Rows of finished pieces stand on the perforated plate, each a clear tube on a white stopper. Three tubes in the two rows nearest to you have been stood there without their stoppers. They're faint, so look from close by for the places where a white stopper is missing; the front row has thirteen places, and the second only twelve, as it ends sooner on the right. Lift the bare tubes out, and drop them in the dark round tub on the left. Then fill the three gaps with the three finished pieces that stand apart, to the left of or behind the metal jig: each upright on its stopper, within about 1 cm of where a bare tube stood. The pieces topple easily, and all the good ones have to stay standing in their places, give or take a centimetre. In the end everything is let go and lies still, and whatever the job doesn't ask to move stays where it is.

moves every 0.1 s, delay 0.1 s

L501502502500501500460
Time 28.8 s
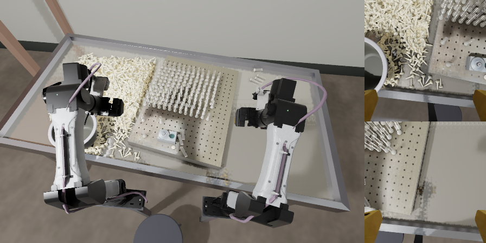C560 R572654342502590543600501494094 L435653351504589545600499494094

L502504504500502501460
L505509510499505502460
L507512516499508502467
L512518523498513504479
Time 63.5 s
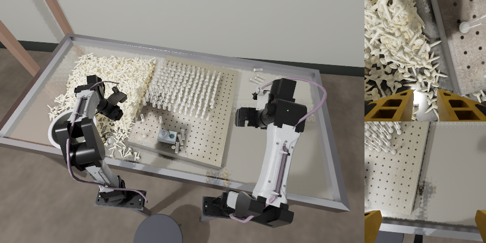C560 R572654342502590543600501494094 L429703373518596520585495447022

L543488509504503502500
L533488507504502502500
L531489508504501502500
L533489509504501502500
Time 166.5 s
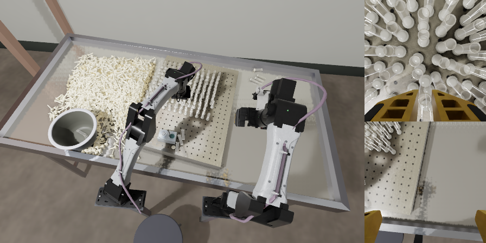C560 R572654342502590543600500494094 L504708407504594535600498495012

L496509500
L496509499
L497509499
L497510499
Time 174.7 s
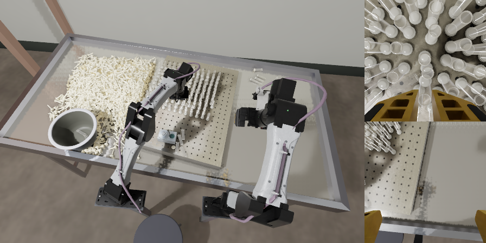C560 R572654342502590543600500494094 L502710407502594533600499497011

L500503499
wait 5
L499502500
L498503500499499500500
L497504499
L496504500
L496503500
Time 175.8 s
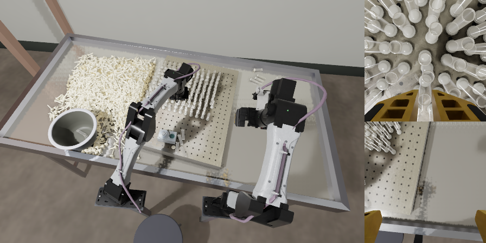C560 R572654342502590543600500494094 L501711407501594533600500497011

L496502500499499500500
L495501500
L495501500
L495501500
L495501501
L495500501
L496500501
L497500500
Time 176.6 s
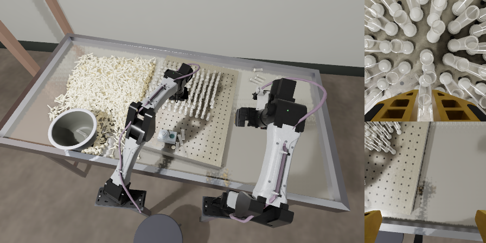C560 R572654342502590543600500494094 L501712407501595532600500497011

hold
hold
hold
hold
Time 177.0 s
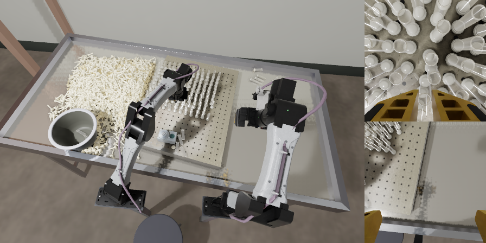C560 R572654342502590543600500494094 L500712407501595532600500498011

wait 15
L500497500
L500495500
L500491500
L501487500502500499500
L502482503503500498500
L502478503504500497500
L502473503505500497500
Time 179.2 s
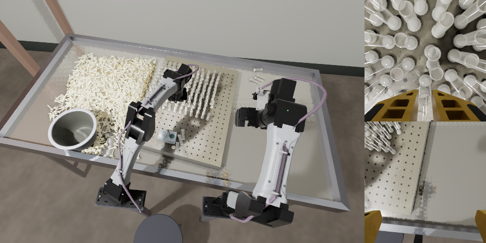C560 R572654342502590543600500494094 L499713405500596530600501498011

L502468503506500497500
L502464503507500496500
L501463503507500496500
L501462501507500496500
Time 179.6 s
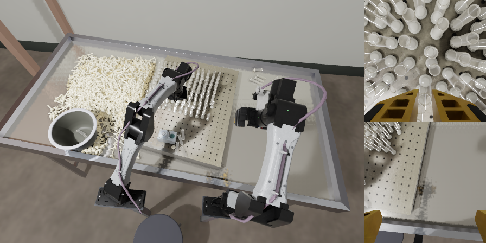C560 R572654342502590543600500494094 L500708406501595532600499497011

L501463501507500496500
L500463500507500497500
L499463499506500497500
L497468499506504498500
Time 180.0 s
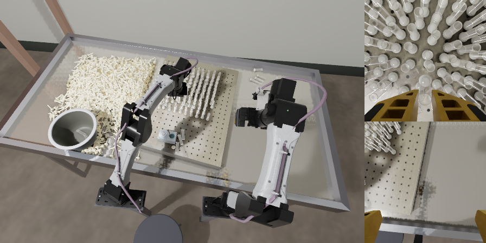C560 R572654342502590543600500494094 L500700406504593537600497497011

L497472500506507498500
L495477501505510499500
L494483501504512500500
L494488502503514501500
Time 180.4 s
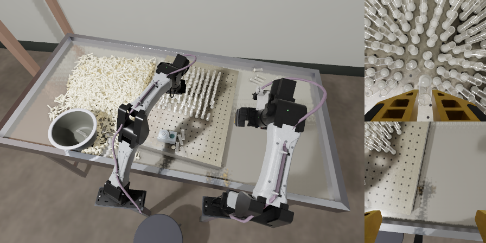C560 R572654342502590543600500494094 L498694405507591540600496492011

L495491501503515501500
L495490501503516501500
L495489500503516501500
L496488501503516501500
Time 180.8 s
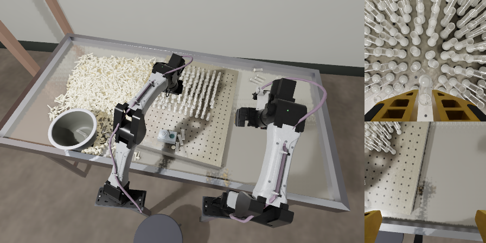C560 R572654342502590543600500494094 L496694405511591539598498479011

L496489501503517501500
L496489501504517501500
L496490500504517501500
L496489500504517501500
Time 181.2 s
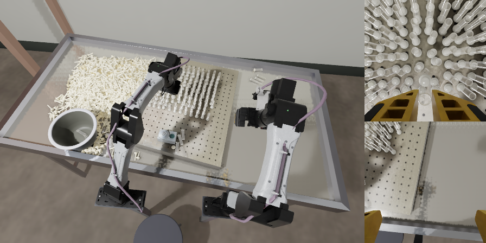C560 R572654342502590543600500494094 L494694406515591538594499465011

L497488501504517501500
L497488501504517501500
L497489501504517501500
L496489500503517501500
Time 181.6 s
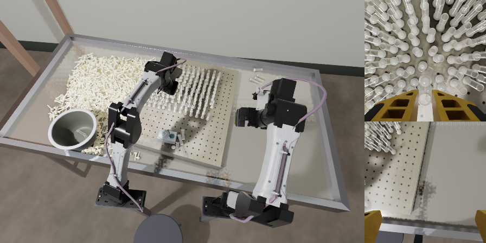C560 R572654342502590543600500494094 L492694406519591536587502451011

L496489500503517501500
L496489500503517500500
L497488502504517500500
L498488502504517500500
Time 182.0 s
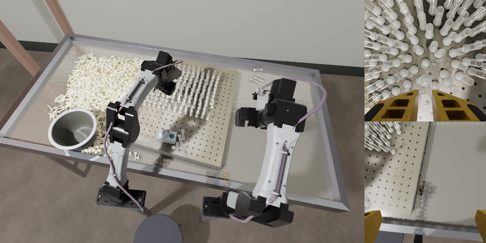C560 R572654342502590543600500494094 L490695406522592533579503438011

L498487502504517500500
L499486504505517500500
L499487505505517499500
L499490505505517500500
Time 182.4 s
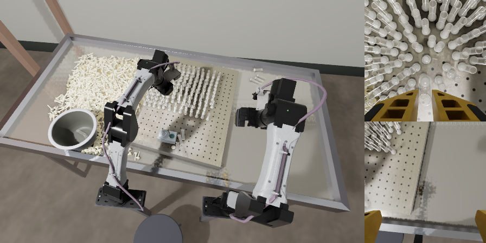C560 R572654342502590543600500494094 L488694405525592530569505427011

L499492505504517500500
L499494505504517500500
L500496506503517500500
L502503505501515500500
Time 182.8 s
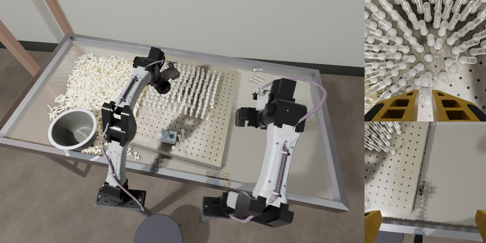C560 R572654342502590543600500494094 L486691405529591529557508418011

L505507506501514500500
L508510505500510499500
L510511504500507499500
L511510504500505499500
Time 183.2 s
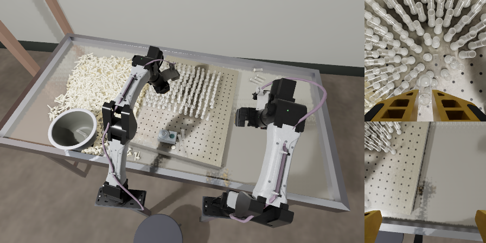C560 R572654342502590543600500494094 L486691405531592526548509412011

L510509504500504499500
L510509504499503499500
L509509504499503499500
L509507504499503498500
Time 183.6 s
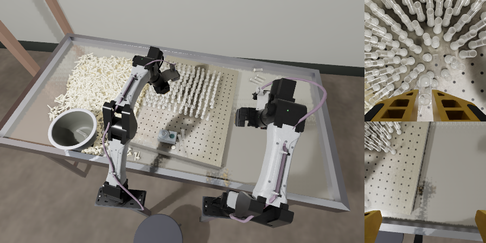C560 R572654342502590543600500494094 L486692405531592525546509412011

L508505503500503498500
L509504503
L507504502
L505503502
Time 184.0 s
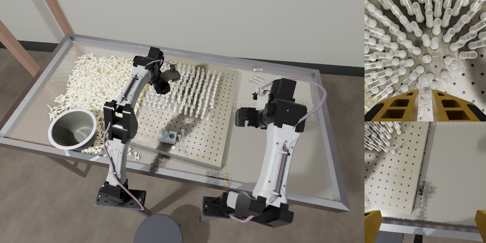C560 R572654342502590543600500494094 L486693406532592524545508411011

L504501502
L503498501
L502498501
hold
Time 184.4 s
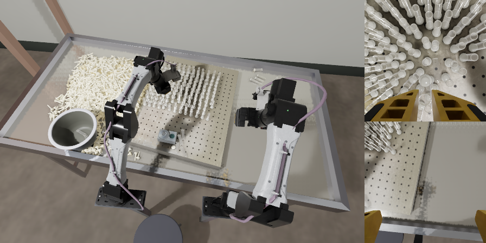C560 R572654342502590543600500494094 L487694406533591524545508411011

hold
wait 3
L500500499500498500500
L500500498500497500500
L501500495499494499500
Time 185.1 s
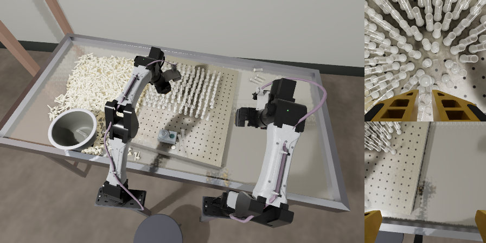C560 R572654342502590543600500494094 L488693407533591525544509411011

L500501490498490499500
L500497487498487498500
L498488486500485498500
L498480487502484497500
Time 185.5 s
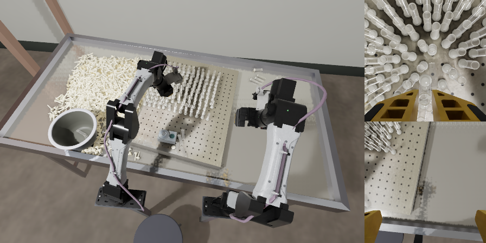C560 R572654342502590543600500494094 L490699406533591525550505413011

L496479487502483497500
L496482487502483498500
L496486486501483498500
L495488486501483498500
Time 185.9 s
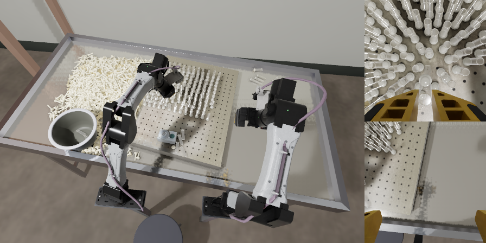C560 R572654342502590543600500494094 L492696403533589531561505421011

L495488487500483498500
L494487488501482498500
L495487488501482498500
L494487486501482498500
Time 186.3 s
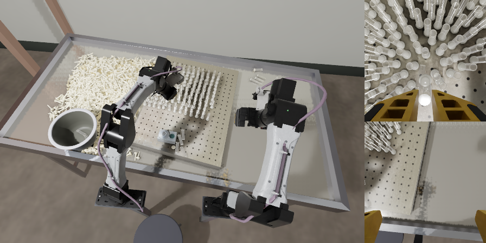C560 R572654342502590543600500494094 L493695401531588535571503429011

L494487486501482498500
L494487484501482498500
L495488482501482499500
L496490475498485501500
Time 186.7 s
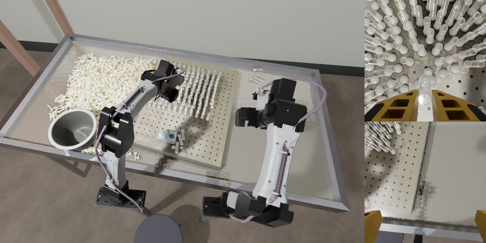C560 R572654342502590543600500494094 L495695397528588539580501440011

L497491469496488502500
L495500472494491504500
L493509479494494505500
L490517490495495505500
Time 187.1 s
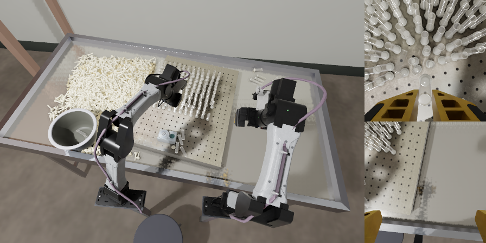C560 R572654342502590543600500494094 L498695389525590535584498445011

L489522495495495506500
L489522497495496506500
L490525498495496506500
L490523499496496505500
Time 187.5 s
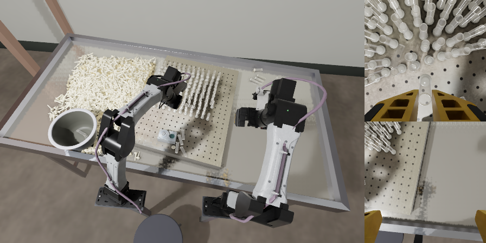C560 R572654342502590543600500494094 L498698388523592532584498446011

L490520500497496505500
L490516499497496504500
L490516499497496504500
L490515500498496504500
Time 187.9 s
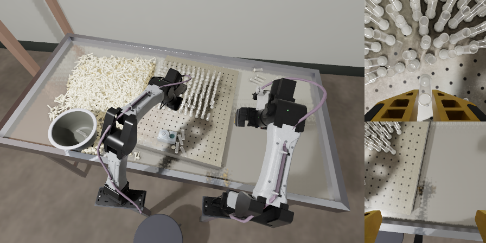C560 R572654342502590543600500494094 L498702388521593529585498447011

L489516501498496504500
L489516501498496504500
L489516500498496504500
L489513499498497504500
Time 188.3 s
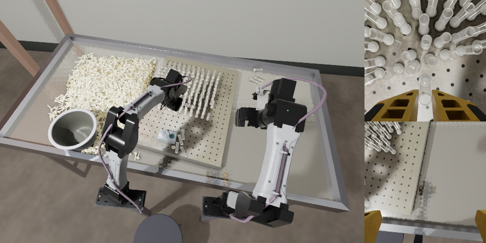C560 R572654342502590543600500494094 L498705389521594528585497447011

L489511498498497504500
L489510498498497504500
L489510498498497504500
L489509498498497504500
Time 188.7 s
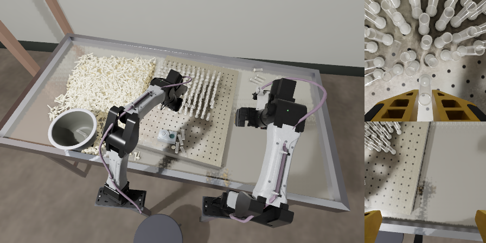C560 R572654342502590543600500494094 L498706389521594528585497447011

L490508498499497504500
L490507498499497503500
L492506498499497502500
L495503499
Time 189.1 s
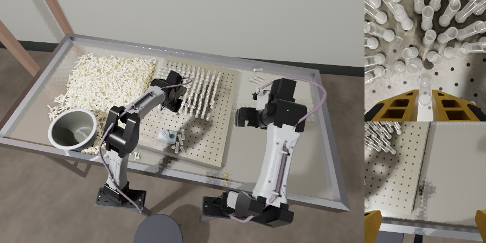C560 R572654342502590543600500494094 L497707388518595527585499448011

L497500501
L498498502
L499497502
L499497502
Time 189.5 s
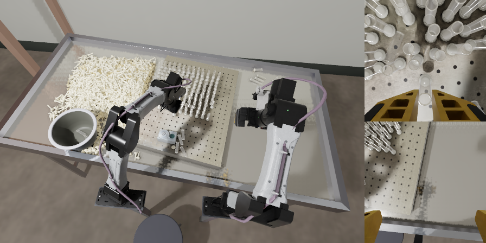C560 R572654342502590543600500494094 L496708388516595527586499449011

L500497501
L500497501
L500498500
L500498500
L501498500
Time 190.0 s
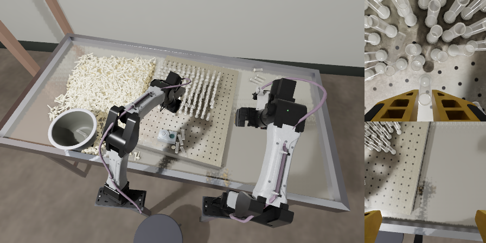C560 R572654342502590543600500494094 L496708388517595527586499449011

L501497500
L501497500
L501497500
L501497500
L500497500
L500497500
L500497500
L500500501
L500503502500500501500
L500505502
L500507503
L500508504
L500510504
L500511504
L499512504
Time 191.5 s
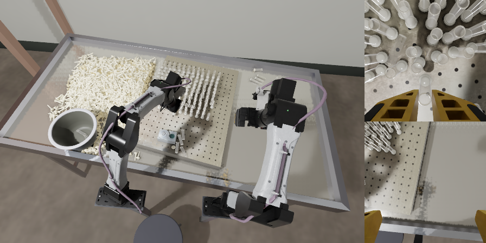C560 R572654342502590543600500494094 L496708389517594528586499450011

L499513504
L500513504
L500513505
L501513505499500501500
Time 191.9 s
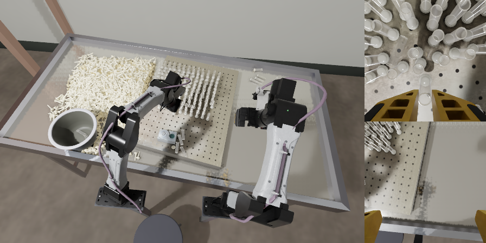C560 R572654342502590543600500494094 L496708389517594529586499450011

L501513506
L501512506
L500513505
L501513505499500501500
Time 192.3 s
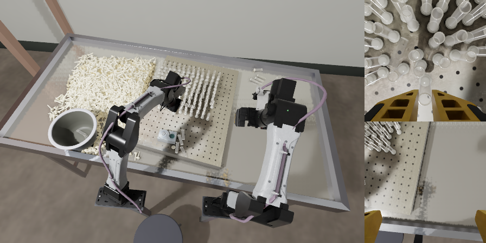C560 R572654342502590543600500494094 L496708390517594529587500450011

L501512505
L501512505
L501512503
L501510504
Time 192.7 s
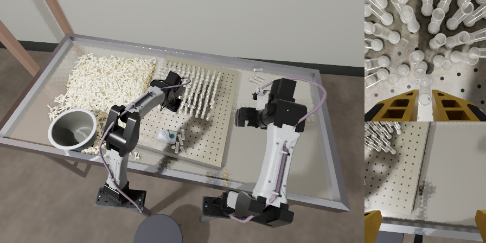C560 R572654342502590543600500494094 L496710390517594529587499450011

L501503504
L501497504
L501496504
L501498502
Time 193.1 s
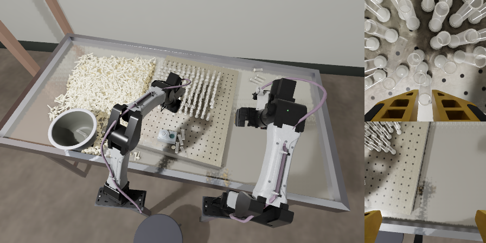C560 R572654342502590543600500494094 L496712391517595528587499450011

hold
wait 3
L500500501
L500500502501500499500
L501501502
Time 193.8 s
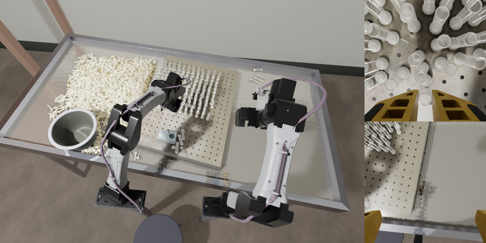C560 R572654342502590543600500494094 L496711392517594529587500450011

L500502500
L499503499
L499503499
L499503499
L499502500
L499503500
L500502499
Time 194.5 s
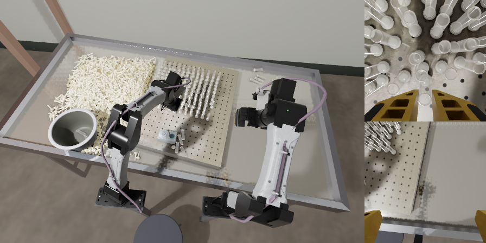C560 R572654342502590543600500494094 L496711393517594530587500450011

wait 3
L500500497
L499499496
L499498494
L498497492498501501500
L498494491
L499490493
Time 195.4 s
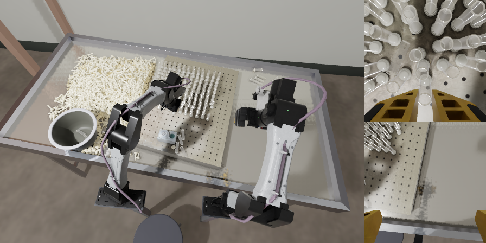C560 R572654342502590543600500494094 L496712392516595528587500450011

L501485496503500499500
L502480498504500498500
L502476498505500497500
L502471497506500497500
L502466496506500496500
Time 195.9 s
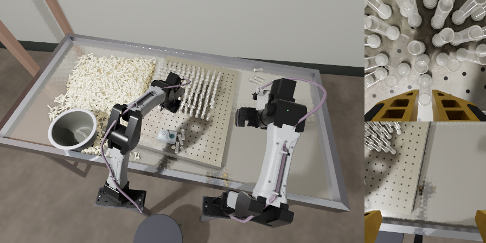C560 R572654342502590543600500494094 L495712390516595527587500450011

L501464496506500496500
L501465495506500496500
L501464495507500496500
L501461495508500496500
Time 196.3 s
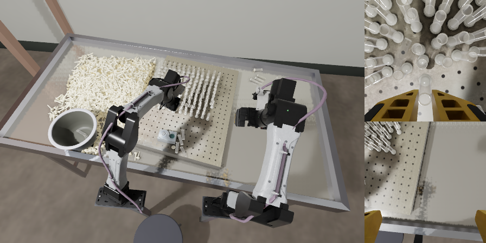C560 R572654342502590543600500494094 L495706390517594530587500450011

L500460494508500496500
L498462495507503497500
L497465497506505497500
L496472503506508498500
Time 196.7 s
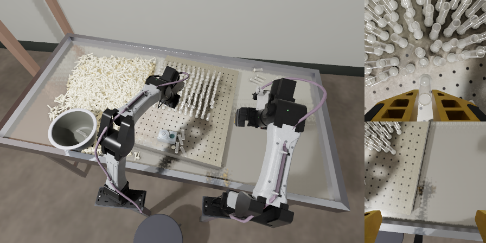C560 R572654342502590543600500494094 L495698390520592535586501449011

L495474508506511498500
L495477510505513499500
L497482510504515499500
L498489511503516500500
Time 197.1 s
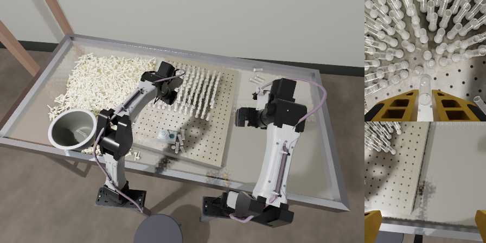C560 R572654342502590543600500494094 L492693393522590537582504442011

L498498510501517501500
L498502510500517501500
L498501510500517501500
L499498511501516500500
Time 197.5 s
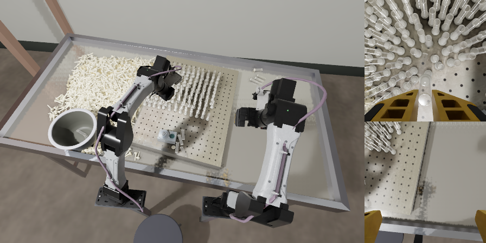C560 R572654342502590543600500494094 L489692397525591534573506432011

L499497511501516500500
L499498511501517500500
L499499511501517500500
L499499511501517500500
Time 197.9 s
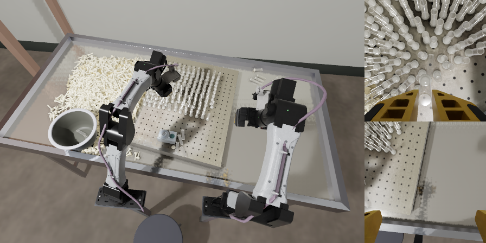C560 R572654342502590543600500494094 L487691402527591531562507422011

L500499510501516500500
L502498507502512499500
L504500505501511498500
L506502502500510498500
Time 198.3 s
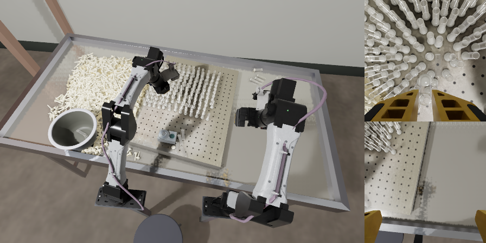C560 R572654342502590543600500494094 L485692406529592528552509415011

L509504501500508498500
L510506499499506498500
L511506498498504498500
L511503497499503498500
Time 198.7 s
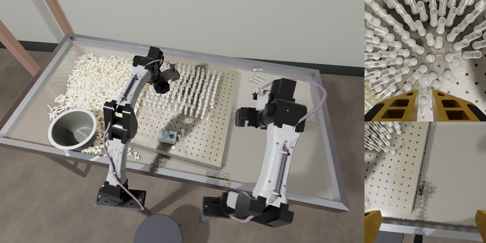C560 R572654342502590543600500494094 L486693407530592526546510412011

L510502496499503498500
L509501496499502498500
L508500496499502498500
L508500496499502498500
L508501496499502498500
L507500496499502498500
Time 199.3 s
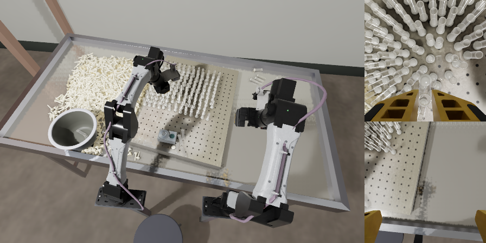C560 R572654342502590543600500494094 L486694407530592526546510412011

L507501497
L505501497
L503501498
hold
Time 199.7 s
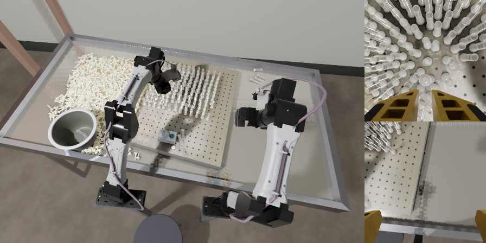C560 R572654342502590543600500494094 L487693406532591525545508411011

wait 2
L500503500
L501505500
L501507500498500500500
L501509499
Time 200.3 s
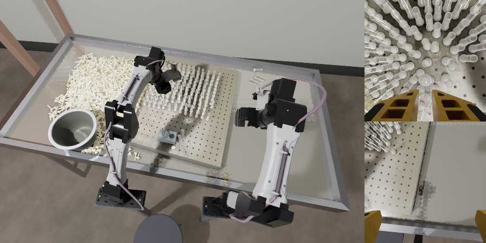C560 R572654342502590543600500494094 L488693407533591525544509411011

L501510499
L501509499
L500509499498500501500
L500511499497500501500
